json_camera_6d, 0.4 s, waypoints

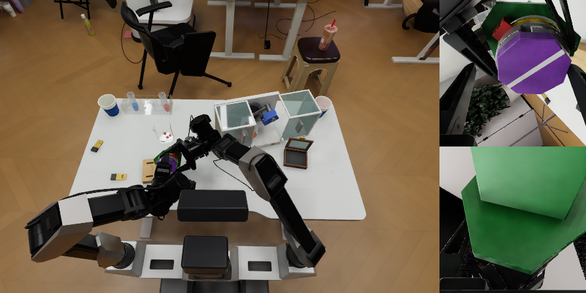R -181 61 821, -89 46 4, 43 79 44, 72. L -182 69 794, -3 -50 87, -19 86 48, 83. Camera 896, 1 -51 -86
{"right": {"position": [-0.181, 0.061, 0.821], "rotation": [-0.170, -0.405, 0.899, 0.427, 0.792, 0.437], "gripper": 0.072}, "left": {"position": [-0.182, 0.069, 0.794], "rotation": [0.982, 0.148, 0.116, -0.185, 0.855, 0.484], "gripper": 0.083}}

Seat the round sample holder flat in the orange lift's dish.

{"right": {"position": [-0.181, 0.059, 0.816], "rotation": [-0.192, -0.416, 0.889, 0.416, 0.786, 0.457], "gripper": 0.055}, "left": {"position": [-0.182, 0.070, 0.793], "rotation": [0.980, 0.150, 0.127, -0.194, 0.854, 0.482], "gripper": 0.083}}
